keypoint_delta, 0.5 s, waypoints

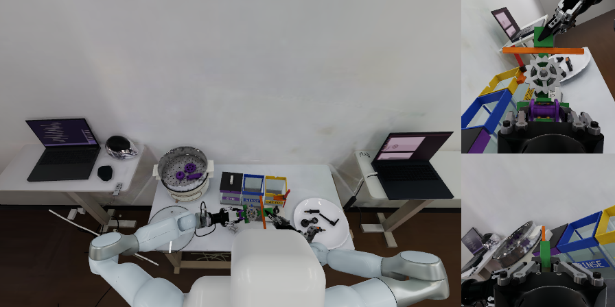R 170 1078 518, -62 17 76, 66 64 40, 14. L 43 1154 537, 88 37 30, 11 45 -89, 50. Camera 1339, -1 77 64, 100 1 0

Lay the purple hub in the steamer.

R500500500509510505490492494 L459465481495481542503519467
